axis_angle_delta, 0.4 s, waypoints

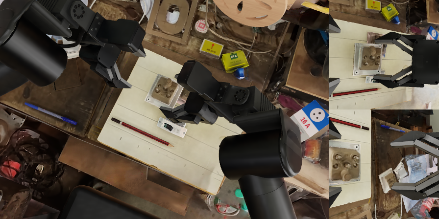R 435 -2 124, 2 73 -68, 100 -3 -1, 71. L 443 94 164, 0 -56 -83, -100 0 0, 67. Camera 237 -66 930, 19 8 -98, 39 -92 0

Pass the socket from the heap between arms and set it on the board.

right position: 2.2 -9.9 -0.8; rotation: -0.30 -0.60 -0.75 0.8; gripper: 5.7
left position: 3.2 8.7 -4.7; rotation: -0.17 -0.05 0.98 12.6; gripper: 6.7
